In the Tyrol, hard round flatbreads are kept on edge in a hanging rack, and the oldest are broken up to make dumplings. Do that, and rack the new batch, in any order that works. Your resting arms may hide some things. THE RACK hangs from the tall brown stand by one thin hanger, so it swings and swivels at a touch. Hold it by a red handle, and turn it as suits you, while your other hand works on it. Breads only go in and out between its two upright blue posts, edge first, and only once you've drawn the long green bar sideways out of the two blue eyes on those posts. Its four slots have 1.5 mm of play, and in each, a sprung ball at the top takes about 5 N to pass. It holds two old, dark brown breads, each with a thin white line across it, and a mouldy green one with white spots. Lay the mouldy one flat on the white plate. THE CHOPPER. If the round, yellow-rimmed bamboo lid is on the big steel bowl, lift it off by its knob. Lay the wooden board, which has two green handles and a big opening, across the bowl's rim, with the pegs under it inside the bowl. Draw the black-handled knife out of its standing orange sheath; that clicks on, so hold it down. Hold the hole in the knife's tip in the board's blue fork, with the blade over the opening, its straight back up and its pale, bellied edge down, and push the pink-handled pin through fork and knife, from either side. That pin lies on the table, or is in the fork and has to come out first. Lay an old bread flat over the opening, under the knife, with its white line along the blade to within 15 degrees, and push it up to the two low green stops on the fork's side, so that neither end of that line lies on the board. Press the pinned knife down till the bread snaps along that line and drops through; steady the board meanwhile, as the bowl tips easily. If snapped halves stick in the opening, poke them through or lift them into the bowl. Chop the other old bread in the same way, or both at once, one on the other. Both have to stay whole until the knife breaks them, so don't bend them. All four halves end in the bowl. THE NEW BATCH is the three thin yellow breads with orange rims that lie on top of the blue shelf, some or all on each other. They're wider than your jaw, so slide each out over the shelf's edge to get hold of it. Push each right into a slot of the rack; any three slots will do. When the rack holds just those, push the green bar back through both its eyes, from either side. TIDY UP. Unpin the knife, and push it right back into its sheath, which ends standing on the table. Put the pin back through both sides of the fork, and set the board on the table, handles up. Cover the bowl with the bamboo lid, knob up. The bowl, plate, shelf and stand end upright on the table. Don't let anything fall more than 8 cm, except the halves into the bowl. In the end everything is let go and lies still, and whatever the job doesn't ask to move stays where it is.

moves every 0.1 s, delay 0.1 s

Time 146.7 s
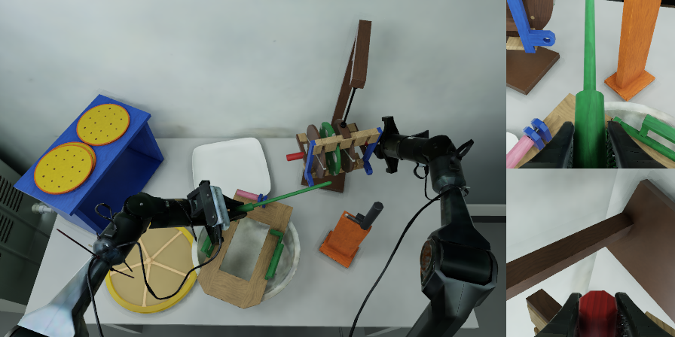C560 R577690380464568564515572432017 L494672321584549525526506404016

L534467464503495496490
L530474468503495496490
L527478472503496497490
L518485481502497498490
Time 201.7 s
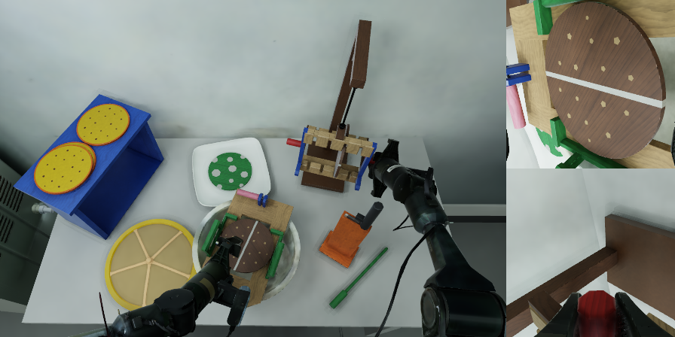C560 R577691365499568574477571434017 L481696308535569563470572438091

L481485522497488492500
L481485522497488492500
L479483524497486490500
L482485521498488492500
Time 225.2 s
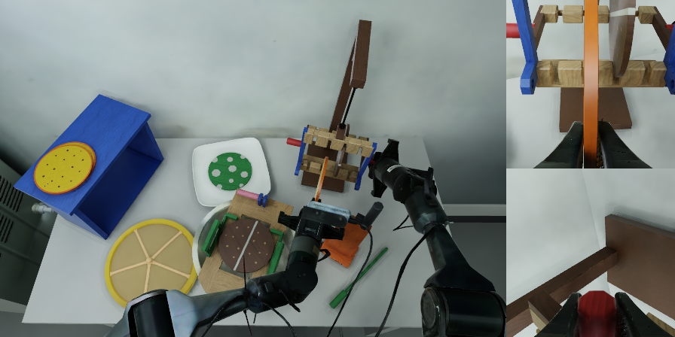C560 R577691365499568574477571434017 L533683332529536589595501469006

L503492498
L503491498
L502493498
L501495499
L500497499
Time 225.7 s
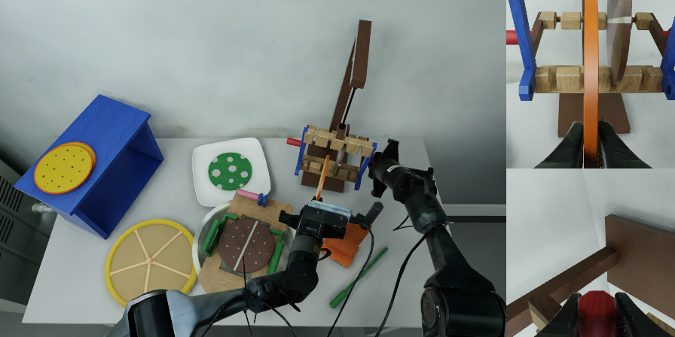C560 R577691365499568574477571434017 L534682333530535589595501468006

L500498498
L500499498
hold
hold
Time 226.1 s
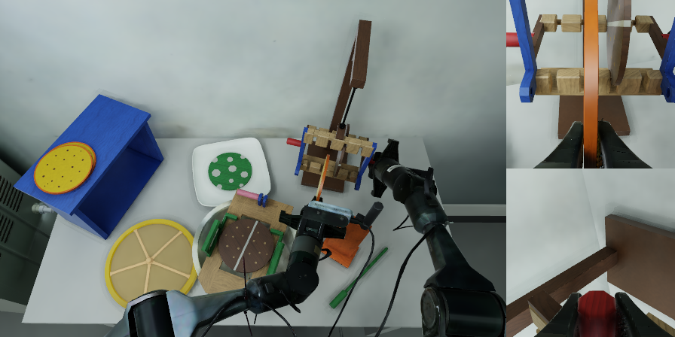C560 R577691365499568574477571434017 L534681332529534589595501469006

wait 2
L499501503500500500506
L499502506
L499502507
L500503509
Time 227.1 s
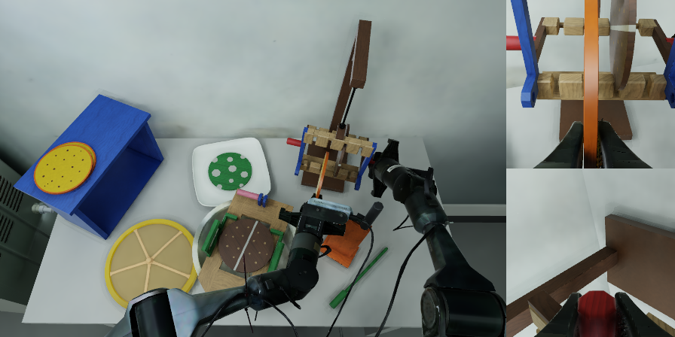C560 R577691365499568574477571434017 L534681335529534590595500469006

L503503509
L503504510
L503504510
L503504510
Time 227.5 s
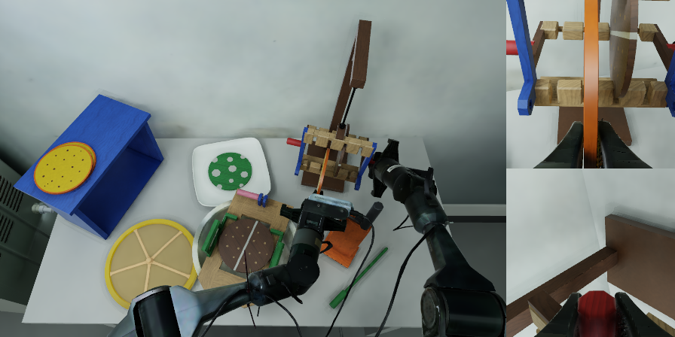C560 R577691365499568574477571434017 L535681337529533590595500470006

L503504510
L503504510
L503505509
L503505509
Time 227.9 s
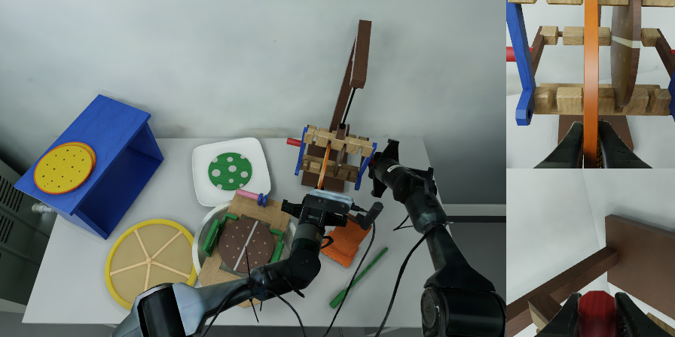C560 R577691365499568574477571434017 L536681340529533590595500470006

L503505509
L503505509
L503506509
L503505510
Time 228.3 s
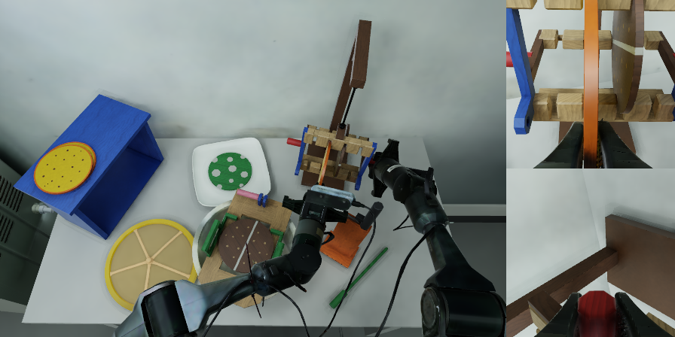C560 R577691365499568574477571434017 L536681342529533590595501470006

L503505509
L503505509
L502504510
L502505509
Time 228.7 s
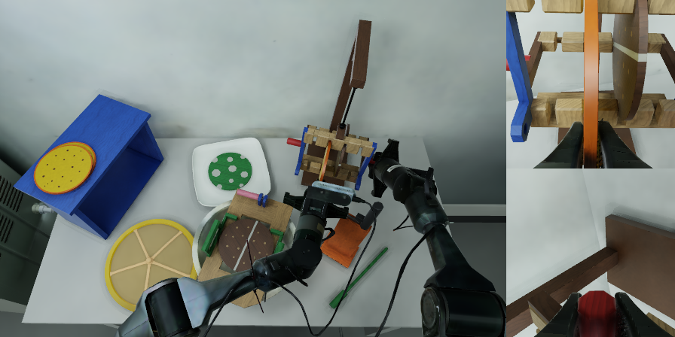C560 R577691365499568574477571434017 L537681345529533590595500470006

L502504509
L502504510
L502504510
L502503510
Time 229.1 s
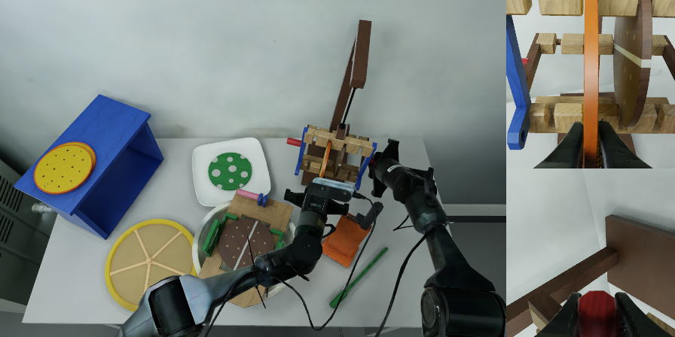C560 R577691365499568574477571434017 L538682347529533590595500469006

L502502510
L502502510
L502501510
L503501511
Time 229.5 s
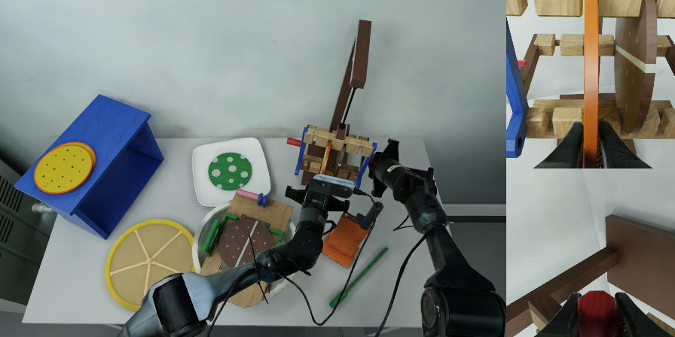C560 R577691365499568574477572434017 L539683349529534590595501470006

L502500510
L502500511
L502500512
L501500512
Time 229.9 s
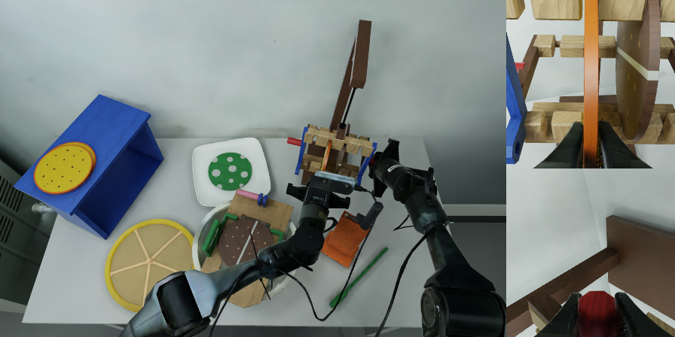C560 R577691365499567574477572434017 L539683351528534590595500470006

L501500512
L502500513
L502500512
L500501512500503500500
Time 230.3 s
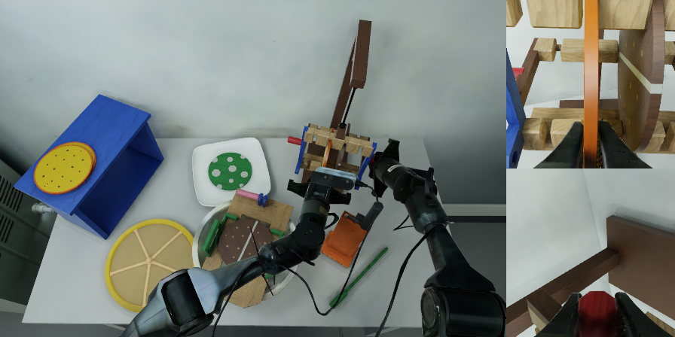C560 R577691365499567574477572434017 L540683354528534590596501470006

L500501512500505500500
L500501512500505500500
L499501512500506501500
L499501512500506501500
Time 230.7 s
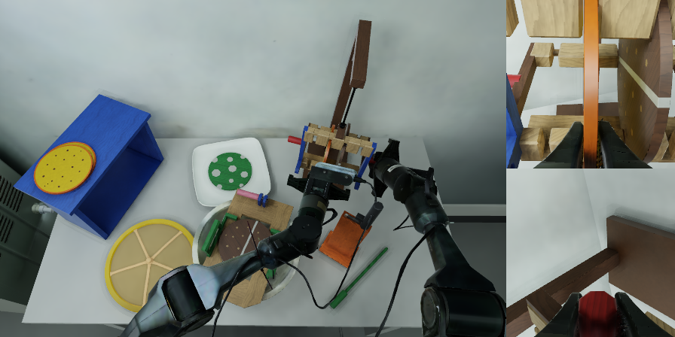C560 R577691365499567574477572434017 L540683356531534589594500467006

L499501510500506501500
L499501510500504501500
L500501510
L501501510
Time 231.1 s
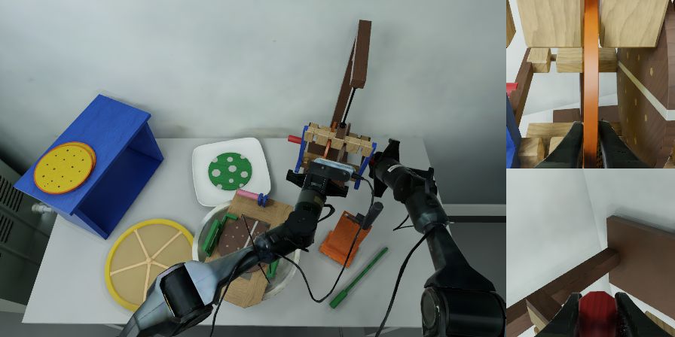C560 R577691365499567574476572434017 L541682358534534588593501464006

L502501512
L502501513
L502501511
L501502508
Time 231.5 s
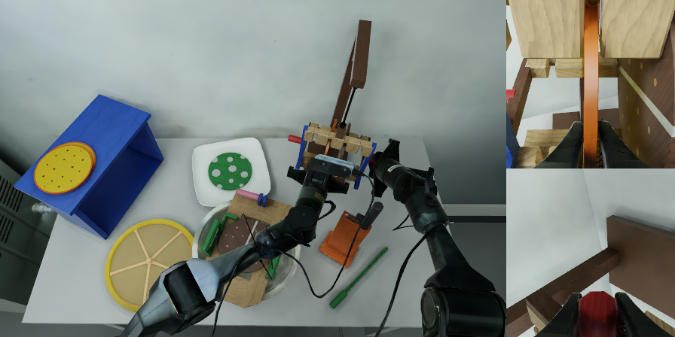C560 R577691365499567574476572434017 L542682361534534588593501464006

L500502507
L499502506
L499502506
L499502506
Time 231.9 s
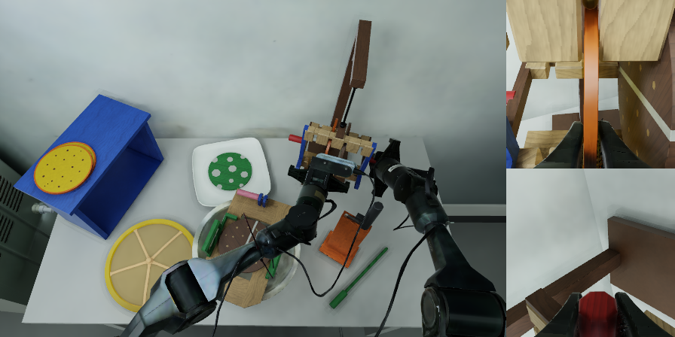C560 R578691365499567574476572435017 L542682361534534588593501463006

L499502506
L499502505
R499501499 L498502504
R498501499 L497503503
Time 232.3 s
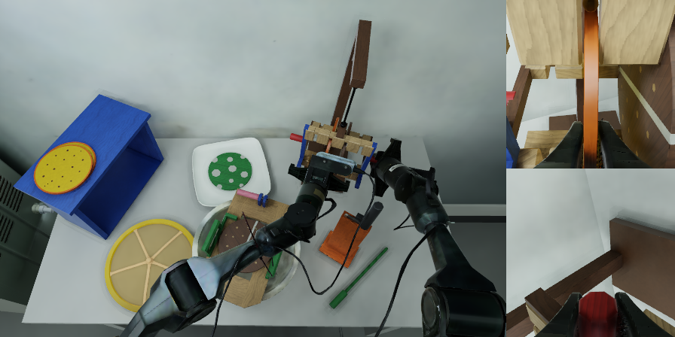C560 R578691365500567574476572435017 L542682361536534587592500462006

R498501499 L497503502
L497503502
L497503502
L497503502
L497503502
L497503502
L497503502
L497503502
L499501501
L500499500500500500500
L500499500500500499520
L500500500500500499520
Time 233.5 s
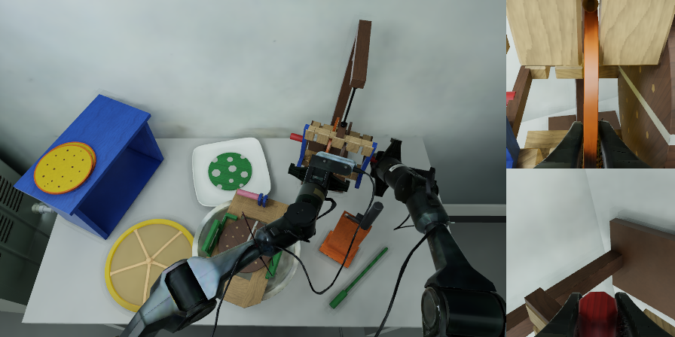C560 R577691365499568573476571434017 L542682362536534587592500462019

L501500499500500500512
R506498502 L504500495
R507497502 L505500493
R506498502 L505501493
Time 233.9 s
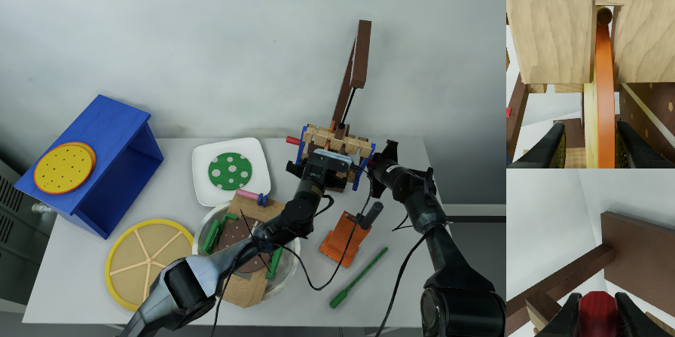C560 R576692364498569573476570433017 L541682363535533587593501462026

R504498502 L500502483
R504498502 L496502472
R503498502 L492501462
R503498501 L489496458
R502498501 L478491464498499498500
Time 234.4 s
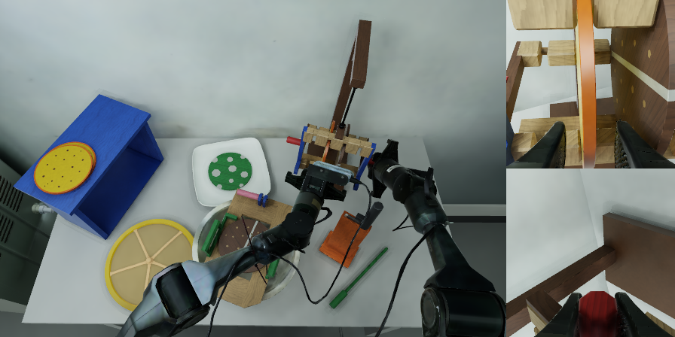C560 R576691365498568573477571433017 L539685353537535586592502460026

R501499501 L467488471496497499500
L468488481495497499500
L464487489493496500500
L459489494491495501500
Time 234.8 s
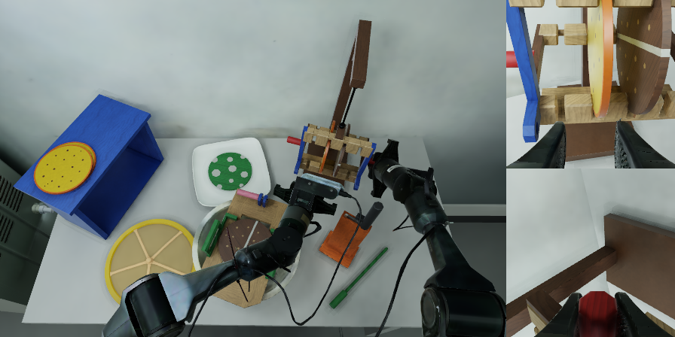C560 R577691365499568573477571434017 L529681345536540584592498462026

L454489496490496502500
L464492498493496502500
L465493499493497501500
L461493500491497501500
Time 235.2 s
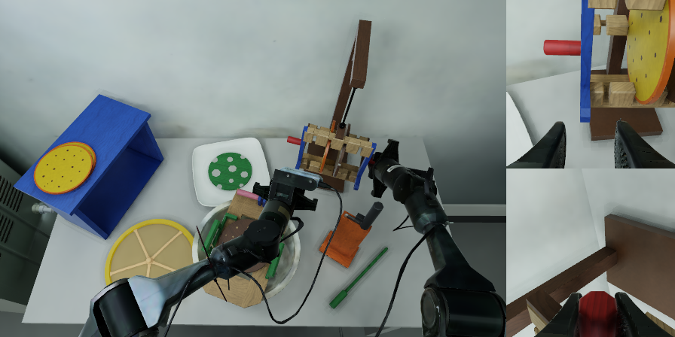C560 R577691365499568574477571434017 L519678346531547583594498466026

L456492499490497501500
L466492500493498501500
L467492499493498501500
L463493499492498501500
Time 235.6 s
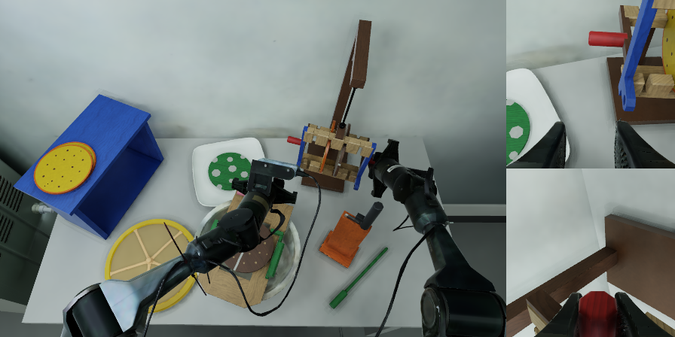C560 R577691365499568574477571434017 L507675347528554579595496469026

L457492499491498501500
L465494499493497501500
L465494498493497501540
L462495498492497500540
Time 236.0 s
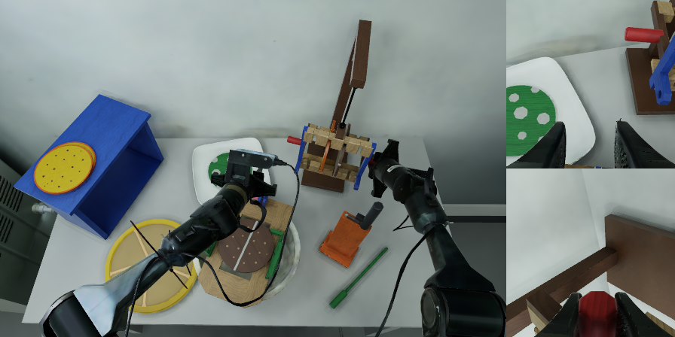C560 R577691365499568574477571434017 L494671348525561575596495472051

L456493498491498501529
L465495498493498501509
L466495497493499500500
L464493497493498499500
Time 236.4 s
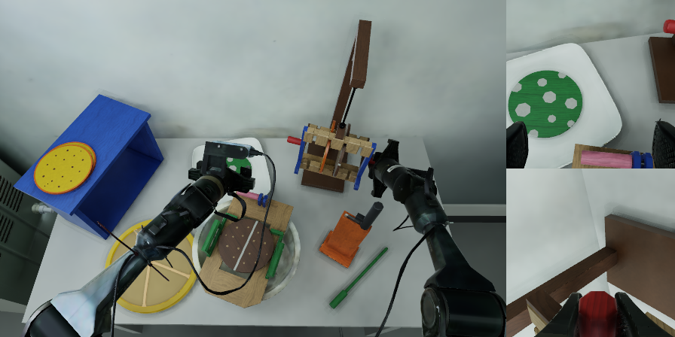C560 R577691365499568574477571434017 L483670349522566571597495475069

L458490497493498499500
L468492497494499499500
L469491497495499499500
L466490497495499499500
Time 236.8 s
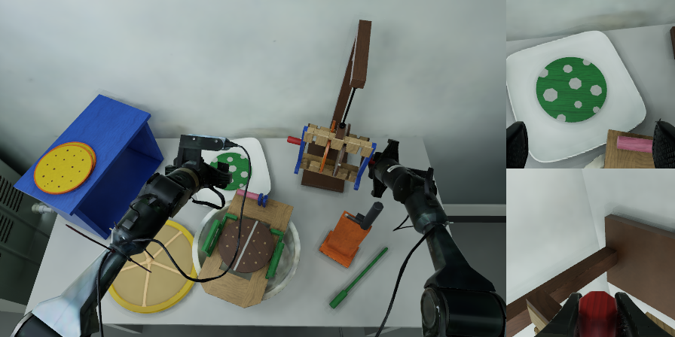C560 R577691365499568574477571434017 L471668350521572567597493477069

L460488498494499499500
L470489497496500499500
L470490496496500498500
L467490496496499498500
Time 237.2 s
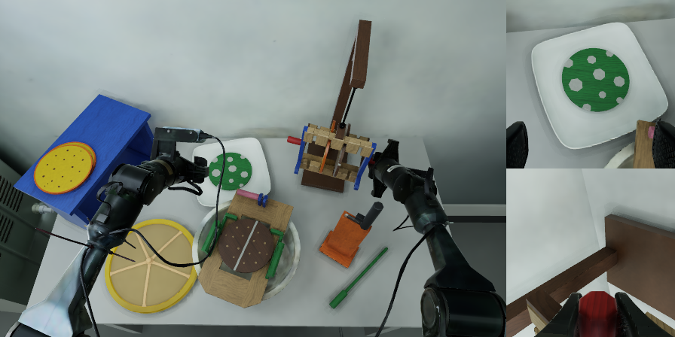C560 R577691365499568574477571434017 L459666351519575563598492480069

L461489497495499497500
L472490496497500498500
L472491496497500498500
L468491496497500498500
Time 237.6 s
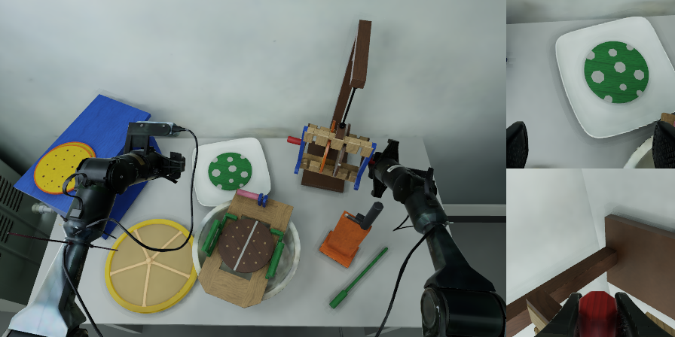C560 R577691365499568574477571434017 L447664351519578560598490482069

L461490496497499498500
L472493497
L473495497498500498500
L469496498498500497500
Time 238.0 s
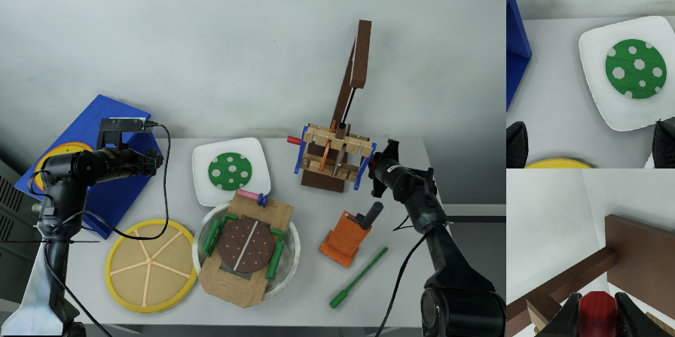C560 R577691365499568574477571434017 L435661351518579559598489484069

L462497499498500497500
L472499500
L473500500500500498500
L469500500501499497500
